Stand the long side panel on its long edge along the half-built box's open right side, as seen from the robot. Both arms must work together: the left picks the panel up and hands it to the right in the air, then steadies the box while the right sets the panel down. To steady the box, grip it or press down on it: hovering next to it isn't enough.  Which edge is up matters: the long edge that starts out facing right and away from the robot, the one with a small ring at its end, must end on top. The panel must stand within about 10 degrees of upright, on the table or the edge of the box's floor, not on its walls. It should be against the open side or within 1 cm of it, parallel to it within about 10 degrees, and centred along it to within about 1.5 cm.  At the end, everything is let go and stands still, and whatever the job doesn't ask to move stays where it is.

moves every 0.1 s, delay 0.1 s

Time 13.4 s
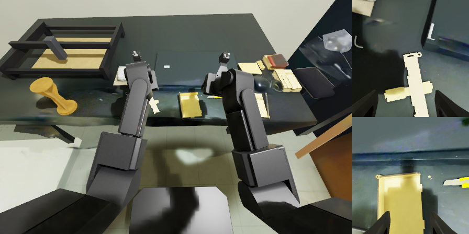C559 R531605350472578556595530505040e567601257 L468610356489588547597500523059e452598264

hold
hold
L502511505493497498489
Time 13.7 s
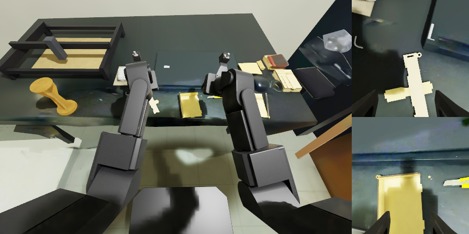C559 R531605350472578556595530505040e567601257 L468610356489588547597500523059e452598264

L503521510487493496489
L505525514485491495493
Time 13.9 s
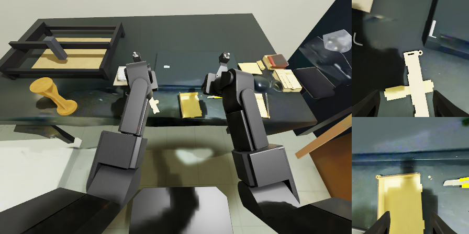C559 R531605350472578556595530505040e567601257 L467612356489590542597500525051e453597266

L506524510485492494500
L505521505488494496500e503490518
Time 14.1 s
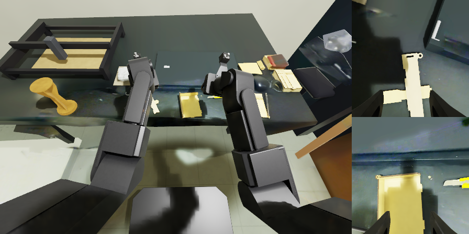C559 R531605350472578556595530505040e567601257 L468616359490594533595499531047e455595271

L502519502491495497500e498492513
L501515502494498499500
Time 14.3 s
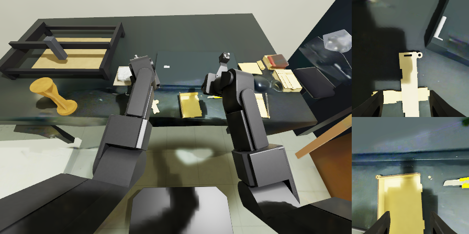C559 R531605350472578556595530505040e567601257 L469620359492596526593498536047e456593274

L498513501495498500500
L498511501496498499500
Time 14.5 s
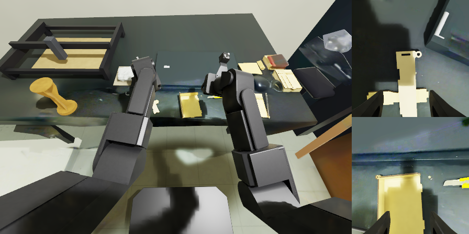C559 R531605350472578556595530505040e567601257 L470622359493597522593499537047e456592275

L499509502496498499500
L500508502496497499500e495494509
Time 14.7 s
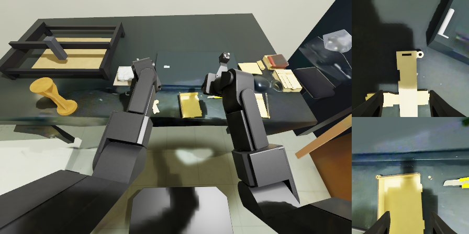C559 R531605350472578556595530505040e567601257 L469624359493598519593499537047e456592276

L500508502496497499500e494494509
L497507503
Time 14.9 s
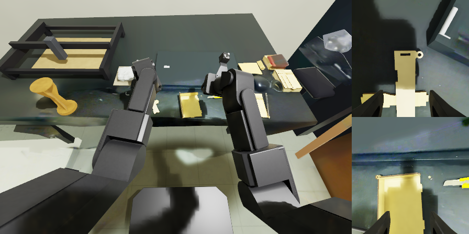C559 R531605350472578556595530505040e567601257 L470625359494598517592498540047e455591278

L497505501
L499502500
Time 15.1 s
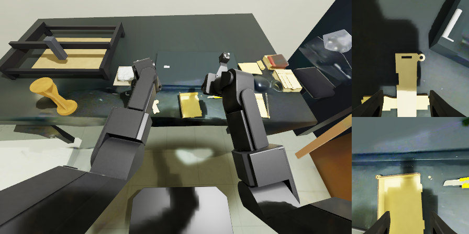C559 R531605350472578556595530505040e567601257 L470626360494599516592500540047e455590279

hold
hold
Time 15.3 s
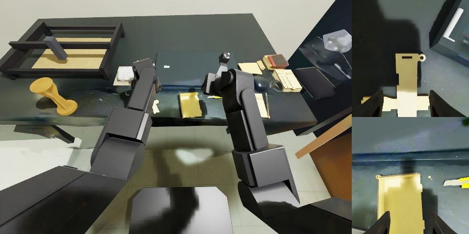C559 R531605350472578556595530505040e567601257 L470627360493599515592500540047e455590279

hold
hold
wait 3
